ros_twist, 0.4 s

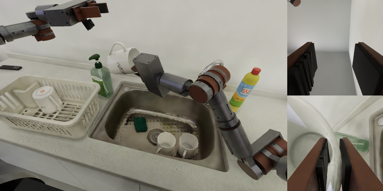R 593 168 245, 60 76 -25, 10 -38 -92, 11. L 576 268 448, -9 -99 11, 99 -8 6, 34. Base. Head 15 42. Camera 148 22 536, 71 19 -68, 25 -97 0

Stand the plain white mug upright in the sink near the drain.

right_twist: {linear: {x: 0.130, y: -0.137, z: -0.441}, angular: {x: -1.36, y: -0.17, z: 0.17}}
right_gripper: {position: 0.000}
left_twist: {linear: {x: 0.000, y: 0.000, z: 0.000}, angular: {x: 0.00, y: 0.00, z: 0.00}}
left_gripper: {position: 0.034}
cmd_vel: {linear: {x: 0.000, y: 0.000}, angular: {z: 0.000}}
head: {pan: 0.00, tilt: 0.00}
